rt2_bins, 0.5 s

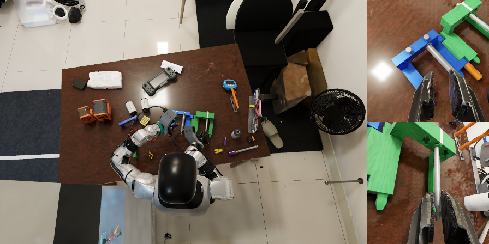R 278 -109 46, 77 -46 -44, -11 -77 63, 7. L 314 44 99, 46 -62 -63, -80 -60 1, 20. Camera 1 -12 1078, 31 2 -95, 1 -100 -1

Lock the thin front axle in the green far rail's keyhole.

0 128 127 128 128 128 127 102 128 128 128 128 128 128 188
